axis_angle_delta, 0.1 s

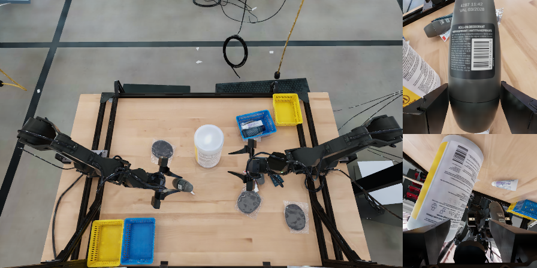R -16 -93 153, 19 91 -37, -93 5 -35, 61. L -82 103 108, 1 -88 -47, -92 17 -34, 44. Camera -280 15 1011, 41 0 -91, -1 -100 0

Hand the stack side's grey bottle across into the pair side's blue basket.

right position: -4.9 3.2 1.4; rotation: 0.80 0.56 0.20 15.6; gripper: 6.1
left position: -1.9 -1.5 1.4; rotation: -0.81 0.57 0.13 14.4; gripper: 0.0
